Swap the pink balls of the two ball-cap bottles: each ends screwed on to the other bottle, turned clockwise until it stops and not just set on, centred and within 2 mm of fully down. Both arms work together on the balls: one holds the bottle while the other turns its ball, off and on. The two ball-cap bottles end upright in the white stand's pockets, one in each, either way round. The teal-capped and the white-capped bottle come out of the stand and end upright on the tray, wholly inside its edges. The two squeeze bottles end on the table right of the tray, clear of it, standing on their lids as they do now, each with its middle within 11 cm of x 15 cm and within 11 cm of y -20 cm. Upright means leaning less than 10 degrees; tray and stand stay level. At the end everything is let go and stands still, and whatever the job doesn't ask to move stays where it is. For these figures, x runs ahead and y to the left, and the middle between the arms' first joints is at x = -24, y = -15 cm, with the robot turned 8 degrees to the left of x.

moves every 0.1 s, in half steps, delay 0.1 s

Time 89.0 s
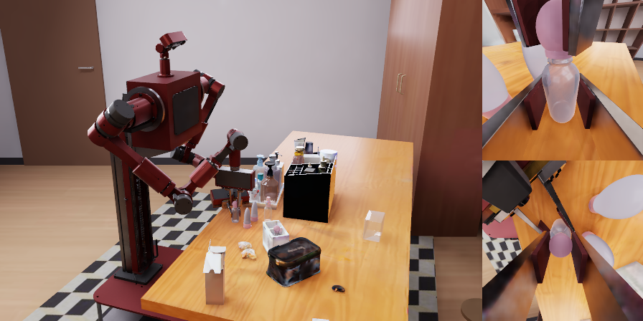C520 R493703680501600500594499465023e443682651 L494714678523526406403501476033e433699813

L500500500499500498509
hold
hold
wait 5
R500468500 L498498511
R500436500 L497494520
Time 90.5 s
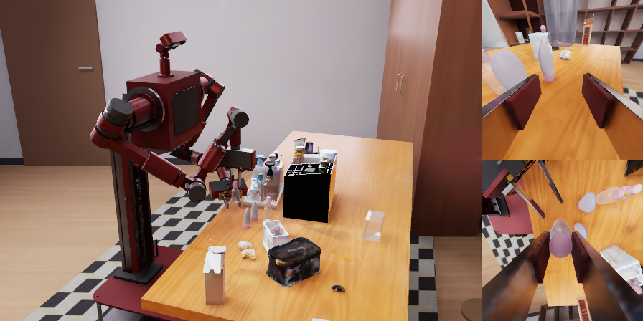C520 R494679678500600499593499464023e457670652 L491707690524525406403501476047e429698823

R560490419e535476421 L493446522
R562500407 L495460515
R562498407 L497476510
R563500409 L499492503e483496489
R563500409 Le484496486
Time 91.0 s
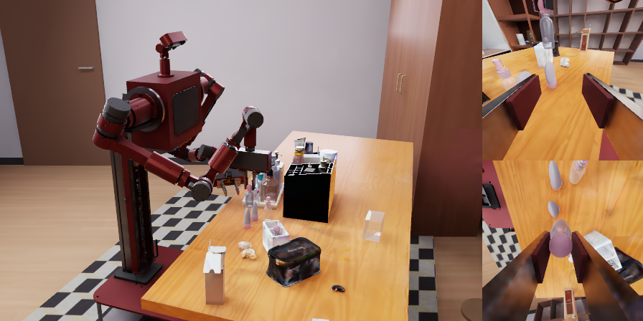C520 R509676656500600499594500465023e466662635 L490696694524525406403502476047e425697824

R563498409
R563498409
R555500423
R545498435
R531498455
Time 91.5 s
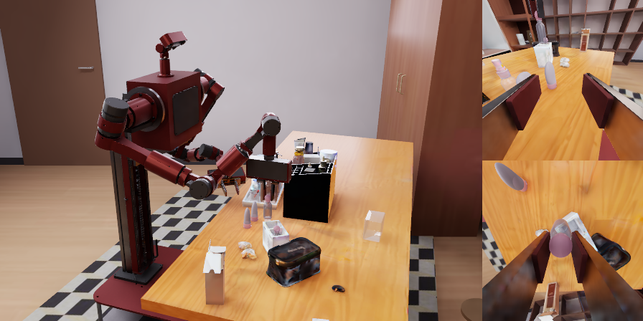C520 R526676634500600499593500464023e470655620 L490696694524525406403501476047e423697822

R518500474
R509500488 Le488496491
Le488496491
hold
hold
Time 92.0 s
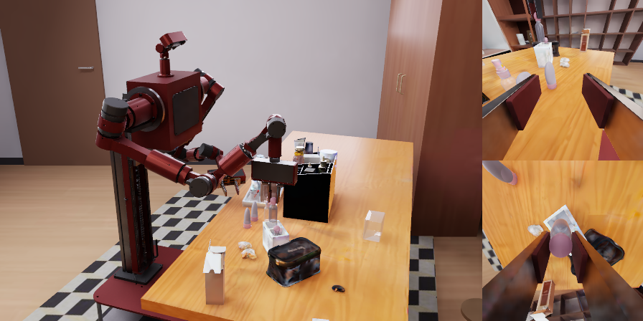C520 R529676629500600499593500464023e471652616 L490696694524525406403501476047e422696821

hold
R501518496
R500536494
R499562496
R500582500
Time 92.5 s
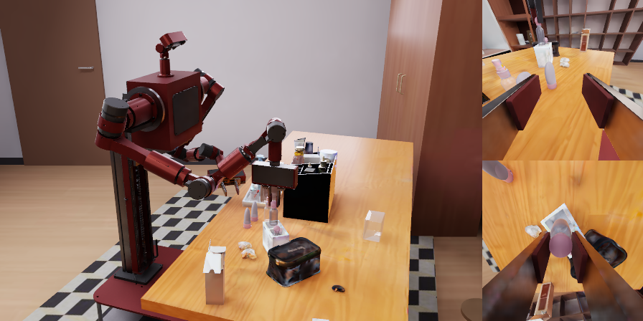C520 R530681628501600499593499464023e469655616 L490696694524525406403501476047e422696821

R498574501
R498558501
R500536500
R499520498e493512515
R499508498e497508514
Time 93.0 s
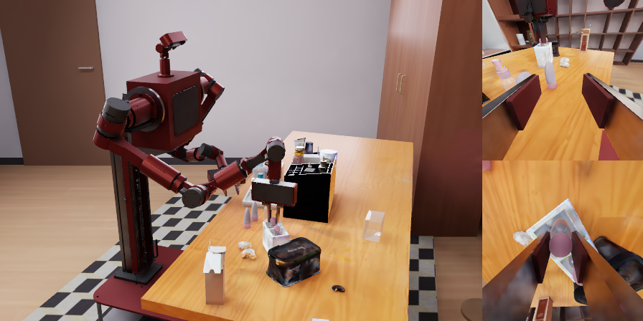C520 R529696628500600499593499464023e464663617 L490696694524525406403501476047e422696821

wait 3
R500502500
R500504500
R498506501
R500500500
R500500500
R498500501
R500496500
hold
hold
R500500500500500500514
R500498500500500500509
hold
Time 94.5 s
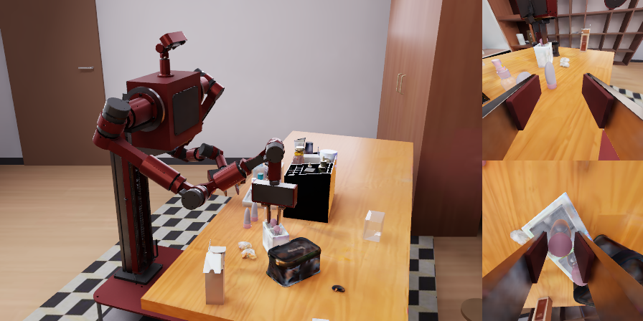C520 R530697627501600499593499464032e463663618 L490696694524525406403501476047e422696821

hold
hold
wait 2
R497474499
R494448500
R464444500500500500533
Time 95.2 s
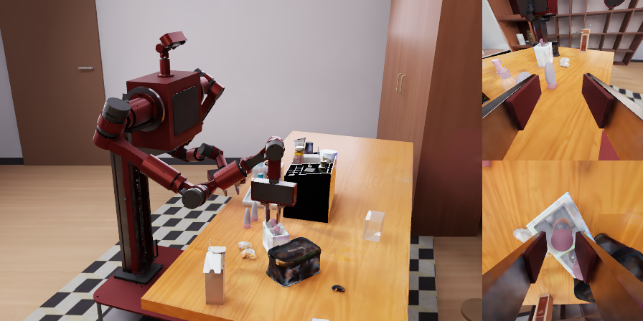C520 R529693627500600499593500464032e464663618 L490696694524525406403501476047e422696821

R434450498500500500533
R442466500500500500509
R461480497
R480492499
hold
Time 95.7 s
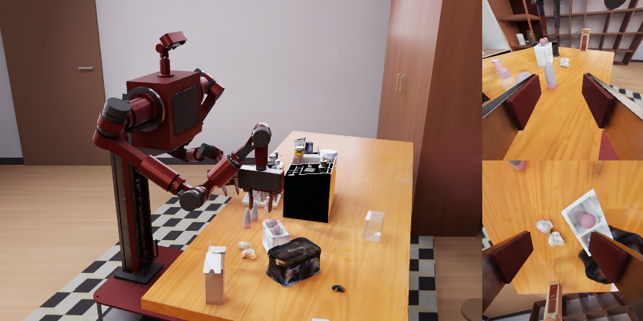C520 R517683628500600499594500465065e463664616 L490696694524525406403501476047e422696821

hold
hold
hold
hold
hold
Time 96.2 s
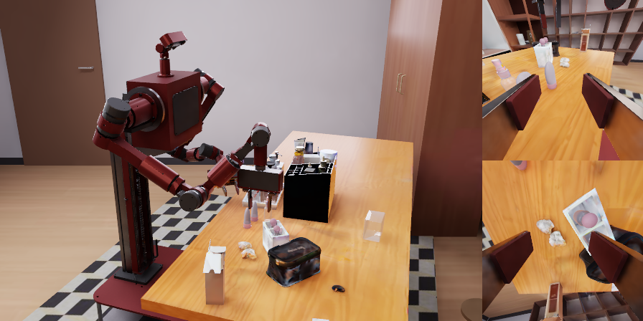C520 R516683628500600499594500465065e462664616 L490696694524525406403501476047e422696821

hold
hold
hold
hold
hold
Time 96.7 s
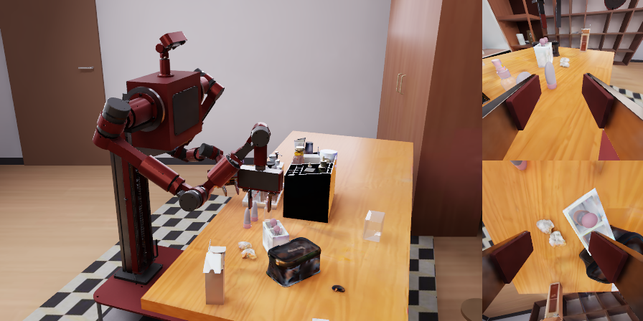C520 R516683628500600499594500465065e462664616 L490696694524525406403501476047e422696821

hold
hold
hold
hold
hold
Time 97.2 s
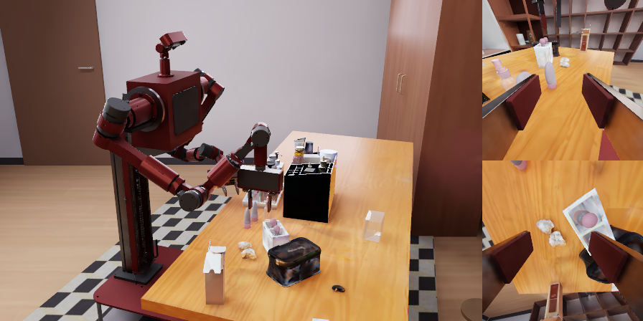C520 R516683628500600499594500465065e462664616 L490696694524525406403501476047e422696821

done
